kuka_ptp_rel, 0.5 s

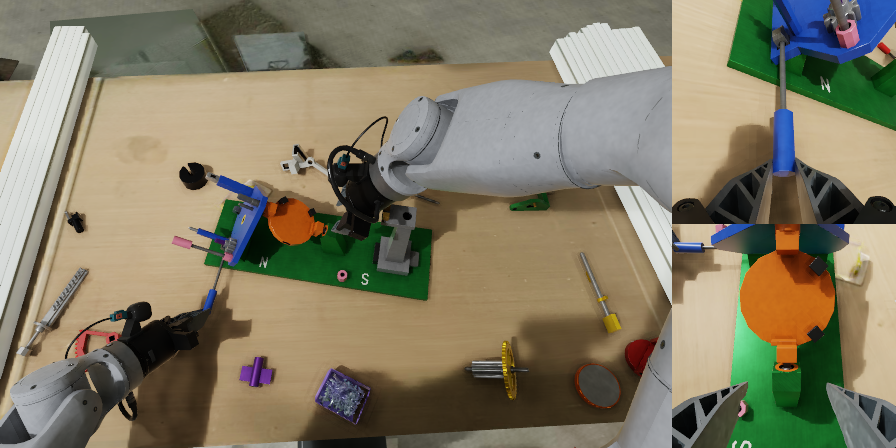R joints -137 79 111 -99 109 5 28, 429 -6 149, 10 47 -88, 97 -23 -1, 50. L joints -33 38 67 -123 -75 27 -10, 301 241 32, 62 -50 -61, -18 -84 51, 13. Camera 101 15 757, 46 -2 -89, -5 -100 0

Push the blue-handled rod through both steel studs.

R: GRIP(49.9)
L: PTP_REL {A1 -1.79, A2 -0.71, A3 1.29, A4 0.53, A5 -0.65, A6 0.18, A7 0.82}
L: GRIP(0.0)
